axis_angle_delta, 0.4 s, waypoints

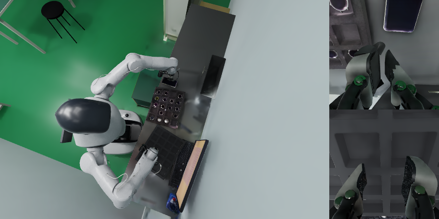R 352 -211 92, 2 2 -100, 51 86 2, 45. L 492 489 177, 0 0 -100, 22 97 0, 0. Camera 447 -107 1373, -1 23 -97, 100 3 0

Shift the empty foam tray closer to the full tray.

right position: 0.2 0.8 0.0; rotation: -0.62 0.77 -0.16 1.3; gripper: 4.4
left position: 0.0 0.0 0.0; rotation: 0.38 -0.46 0.80 0.1
